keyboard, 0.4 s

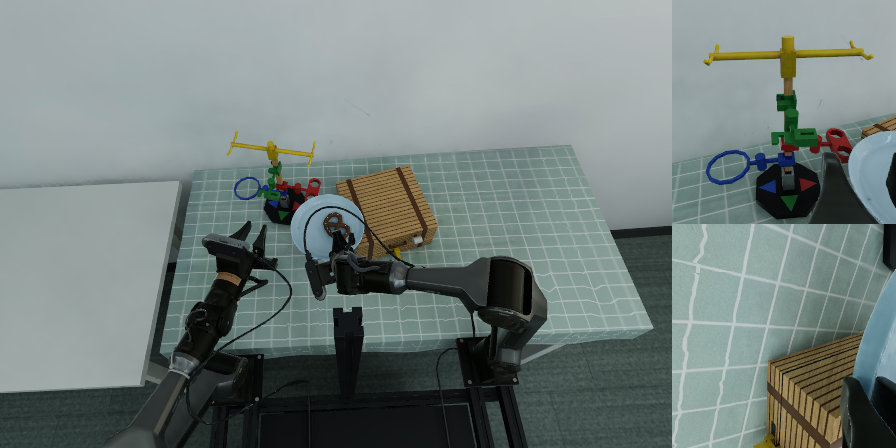R -12 836 385, -15 82 55, -25 -57 78, 8. L -189 722 401, 25 14 96, 96 5 -26, 29. Camera 981, -2 87 50, 100 2 0

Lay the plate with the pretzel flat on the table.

R> a21 f29 s17 q6 l1 x8
